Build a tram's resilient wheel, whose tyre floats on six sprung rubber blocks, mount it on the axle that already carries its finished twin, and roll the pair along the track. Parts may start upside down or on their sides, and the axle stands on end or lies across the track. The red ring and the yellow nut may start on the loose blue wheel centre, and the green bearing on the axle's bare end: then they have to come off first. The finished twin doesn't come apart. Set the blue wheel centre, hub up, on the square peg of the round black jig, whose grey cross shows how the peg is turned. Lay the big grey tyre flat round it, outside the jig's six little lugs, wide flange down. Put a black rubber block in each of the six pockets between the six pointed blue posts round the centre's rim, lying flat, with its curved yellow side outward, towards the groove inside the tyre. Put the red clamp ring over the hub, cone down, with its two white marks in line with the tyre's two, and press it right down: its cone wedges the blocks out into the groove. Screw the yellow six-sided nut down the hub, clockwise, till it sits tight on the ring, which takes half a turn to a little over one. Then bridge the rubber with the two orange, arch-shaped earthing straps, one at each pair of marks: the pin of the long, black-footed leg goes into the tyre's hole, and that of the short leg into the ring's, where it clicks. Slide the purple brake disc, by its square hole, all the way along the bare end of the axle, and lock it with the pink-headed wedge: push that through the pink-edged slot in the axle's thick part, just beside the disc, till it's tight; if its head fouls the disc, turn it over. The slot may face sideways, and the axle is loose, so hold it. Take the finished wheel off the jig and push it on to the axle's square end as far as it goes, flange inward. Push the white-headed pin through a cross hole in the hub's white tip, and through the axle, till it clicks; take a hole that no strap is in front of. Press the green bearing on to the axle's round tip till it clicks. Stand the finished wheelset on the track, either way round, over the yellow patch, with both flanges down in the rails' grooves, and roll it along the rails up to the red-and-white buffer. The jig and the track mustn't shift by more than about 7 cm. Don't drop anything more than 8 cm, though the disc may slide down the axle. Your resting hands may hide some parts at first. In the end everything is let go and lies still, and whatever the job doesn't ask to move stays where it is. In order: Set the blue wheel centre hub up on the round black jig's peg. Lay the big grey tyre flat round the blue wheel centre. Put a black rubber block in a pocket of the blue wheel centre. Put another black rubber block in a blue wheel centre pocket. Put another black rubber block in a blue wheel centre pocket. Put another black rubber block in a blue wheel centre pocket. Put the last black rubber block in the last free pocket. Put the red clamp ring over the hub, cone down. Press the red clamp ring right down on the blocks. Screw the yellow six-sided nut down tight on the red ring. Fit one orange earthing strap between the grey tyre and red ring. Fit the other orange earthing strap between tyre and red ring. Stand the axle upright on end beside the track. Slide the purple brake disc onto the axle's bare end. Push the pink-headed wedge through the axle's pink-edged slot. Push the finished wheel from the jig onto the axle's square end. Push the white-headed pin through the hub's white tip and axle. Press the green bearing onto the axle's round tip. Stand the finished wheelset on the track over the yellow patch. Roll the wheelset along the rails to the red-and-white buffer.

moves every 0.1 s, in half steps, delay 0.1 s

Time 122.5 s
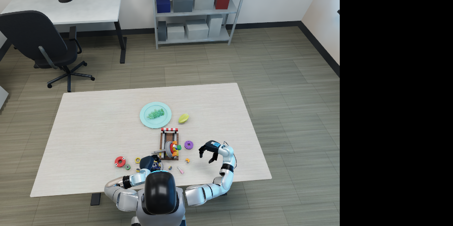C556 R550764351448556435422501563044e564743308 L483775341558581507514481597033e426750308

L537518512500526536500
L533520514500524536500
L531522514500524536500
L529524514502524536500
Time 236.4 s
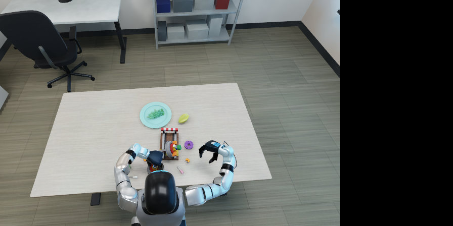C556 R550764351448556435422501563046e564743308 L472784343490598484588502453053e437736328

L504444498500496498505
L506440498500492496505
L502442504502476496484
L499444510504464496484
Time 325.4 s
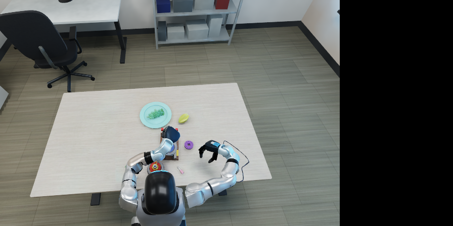C556 R550764350449555434421501562041e567726312 L496747370466590528572505569010e453735331

hold
L500506500
L500512500
L500514500
L500514502
L500514502
L500514500
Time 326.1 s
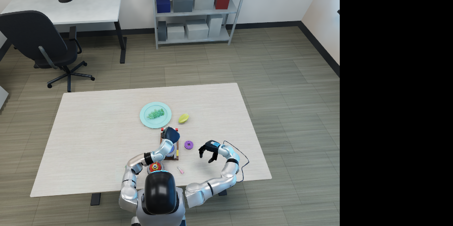C556 R550764350449555434421501562041e567726312 L495749370466590528572505569010e453736331

L500512500
L500512500
L500512498
L500512498
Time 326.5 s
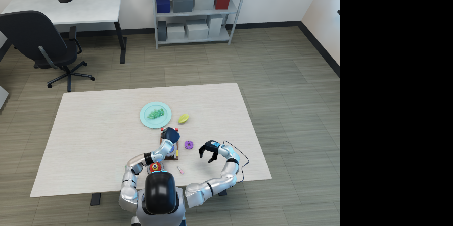C556 R550764350449555434421501562041e567726312 L496749370467590529572504569010e452736330

L500512498
L500512498
L500512498
L500512498
L500512498
L498512498
L498512498
L498512496
L498512496
L498510494496500500514
L498510492
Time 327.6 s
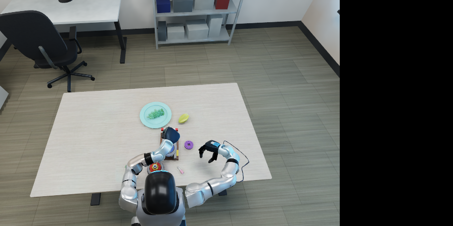C556 R550764350449555434421501562041e567726312 L496749370467590530572503569010e453737330

L498510492496500502510
L498502496498502500507
L498498500498500500506
L500498500498500500505
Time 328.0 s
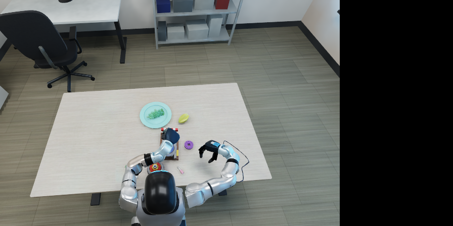C556 R550764350449555434421501562041e567726312 L495751369467590528572505569013e452737330

L500498498498500500505
L500498500500500500533
L500498500500500500533
L502498500500502500527
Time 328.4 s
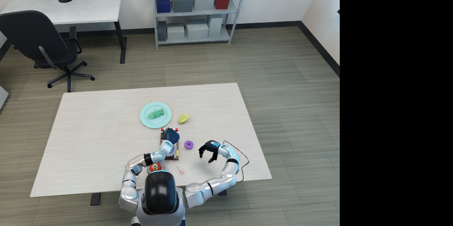C556 R550764350449555434421501562041e567726312 L495751369467590528572505569024e452737330

L502498500500502500518
L500498500500500500512
L500498498498500500509
L500498498498500500507
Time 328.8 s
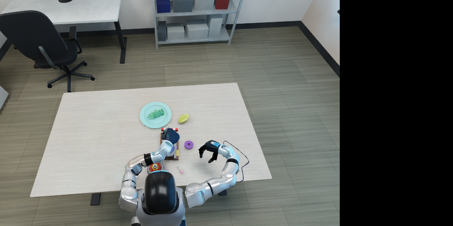C556 R550764350449555434421501562041e567726312 L495751369467590529572505569040e452737330

L500498498498500500506
L500498500500500500506
L500498500500500500505
L502496500500500500505
L502496500500500500505
L504486494500500500505
L509474490500500500505
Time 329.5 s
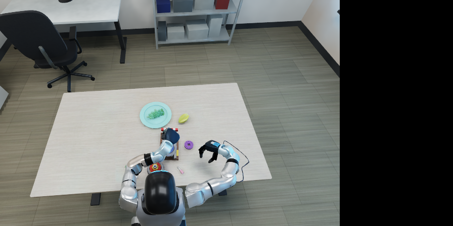C556 R550764350449555434421501562041e567726312 L495751369466590528572505569041e452737330

L513464487500502498505
L515462487500500498505
L515462487500500498505
L513464487500500498505
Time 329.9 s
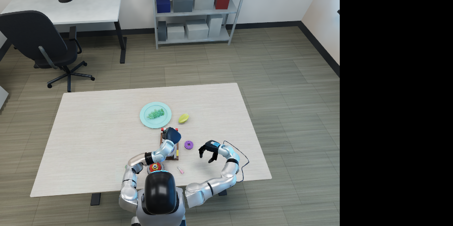C556 R550764350449555434421501562041e567726312 L497745367466590528572505569041e454734331

L511464489500500500505
L513464487498500500505
L508476492498500500505
L502490496498498498505
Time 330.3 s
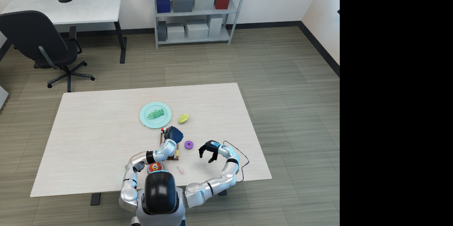C556 R550764350449555434421501562041e567726312 L500739365466590529573505569042e456731332

L498498500498498500505
L500496500500498498505
L500496500500500500505
L500496500500500500505
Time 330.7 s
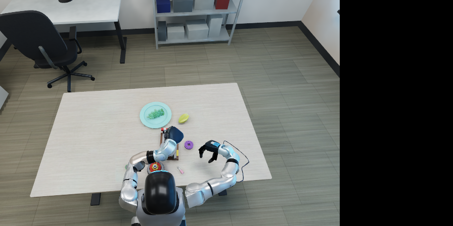C556 R550764350449555434421501562041e567726312 L500739365466590528572506569042e457730332

L500496502500500500505
L500496502500500500505
L500496502500500500505
L500498502500500498505
L500498500500500498505
R500502506500516498538 L506480494500498500505
R497506512500532496538 L511464487500498500505
R495514524498542494530 L505452482493496490500
R488520533498542494519 L493452480483494479500
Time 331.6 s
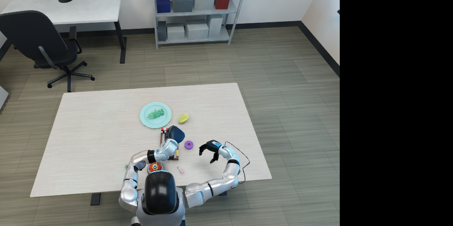C556 R551764352442557442430502571063e568724310 L501735363467590529572505569042e457728333

R488526545498542494513 L463466474475492471500
R491530552498542494509 L439482471474492469500
R494520540498530496507 L451494477481494477500
R492520540498526496506 L453502476485498479500
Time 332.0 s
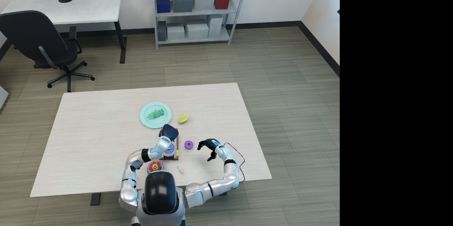C556 R549768359431557457450504586073e568723309 L494729360480597515569503572042e452727333

R490520546500528496505 L443510477485498481500
R492522548500530496505 L437512479487496481500
R490520548502530496505 L439514477489498483500
R487522551502530496505 L435520477489498483500e427520470
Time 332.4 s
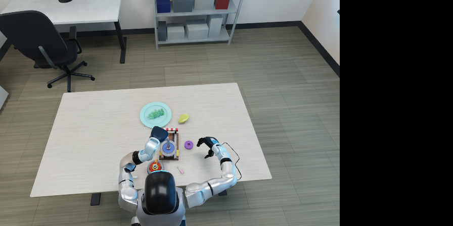C556 R548773366426559468465507593074e567726312 L484731357490599506567502574042e442732331

R487520553502530496505 L433522477489498483500e426520462
R487520551502528496500 L437522477489500483500
R493520550502530496500 L437526477489502481500
R492520548502530496500 L431526478489500483500
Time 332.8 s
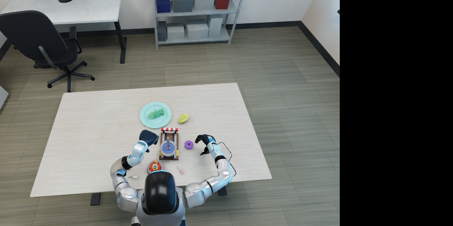C556 R544778374422560480481507598075e564729317 L471736353500600498565502576042e430737324

R496512536502522496500 L453514486495502488500
R494510534504522496500 L453514486495500488500
R490514536504524496500 L445522485493500488500
R486520539502528496500 L431530480491498486500
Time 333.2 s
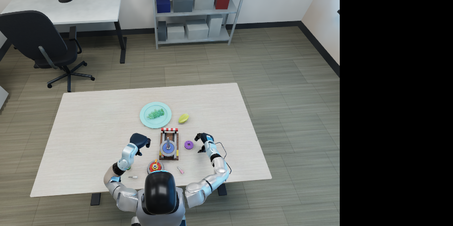C556 R543782379421561492495508600075e560733320 L461741350509599492564501577042e423742314

R492512530502520496500 L451518487495500490500
R495510526502522496500 L448518489495500490500
R491512524504524496500 L440526489493498488500
R485518525502526496500 L429536482489498485500
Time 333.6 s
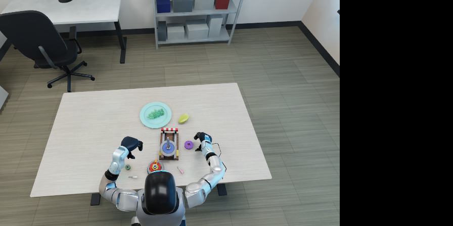C556 R541786383422562503510508599075e556736323 L451745348516598487562500578042e418745304

R491512520502520496500 L449522487493500488500
R491516516502514496500 L448522489493500488500
R483520513504510496500 L443530487491498486500
R477528511504508496500 L429540482487496483500
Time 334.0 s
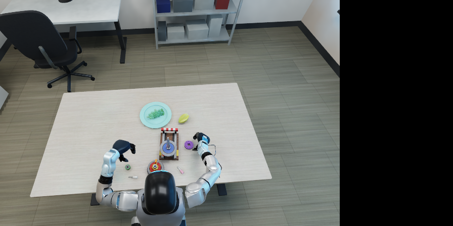C556 R539790386423563512521508597075e552739325 L440751346524595482561500580042e416746296

R486520507502506496500 L449526485493498488500
R496508508 L451526487493498488500
R500498506 L453528486491498486500
R496496506 L451532485487498483500
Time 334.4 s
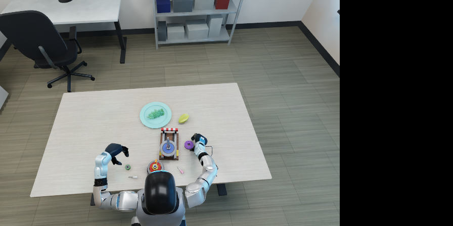C556 R536793386424564515525508597075e549741327 L430757344532592477558500581042e415747292

R496496504 L459526486489498485500
R498496506 L467520488491498489500
R494496506 L475516489493498490500
R496496504 L480514491493498488500
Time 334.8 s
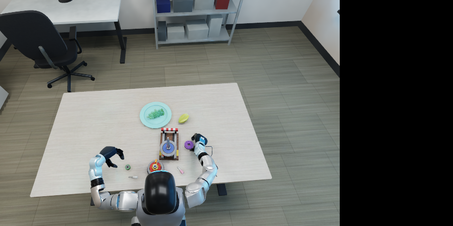C556 R537793386424564515526508596075e549742327 L424762342540587472556501583042e415746292

R494494504 L484512493491500488500
R494494504 L486510493493500490500
R496496504 L488512491491500489500
R496496504 L488512491491500489500
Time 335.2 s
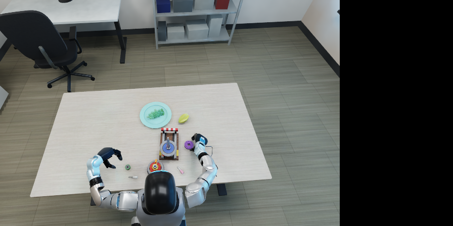C556 R537793386424564515526508596075e549742327 L421764342546583469555501583042e415746294

R496496504 L488512493493500490500
R496496504 L492508494494500494500
R496496504 L496504494
R496496504 L500500494
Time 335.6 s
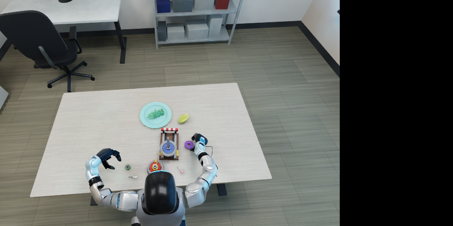C556 R537793386424564515526507596075e549742327 L419766341550580466554502584042e415745295

R496496504 L500498496
R496496504 L500498496
R496496504 L500498496
R498496504 L500498496
R498496504 L500498496
L500500496
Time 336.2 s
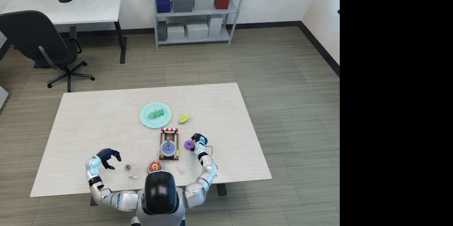C556 R537793387425564515525507596075e548742327 L419766341550579466554502584042e415745295

hold
hold
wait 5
R496502502
R494502506500502500500
